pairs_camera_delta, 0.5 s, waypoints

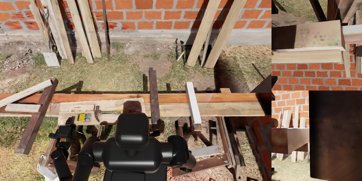R 31 235 1273, -19 -76 63, 3 63 77, 105. L -513 240 1285, 8 -76 64, 6 -64 -77, 105. Camera 1210, -2 -55 -83

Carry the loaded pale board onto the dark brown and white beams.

R: position x=+1 y=-15 z=+14 rotation rx=+5.9 ry=+2.3 rz=+4.1 grip=-1 | L: position x=-3 y=-11 z=+12 rotation rx=+5.5 ry=+3.4 rz=-2.0
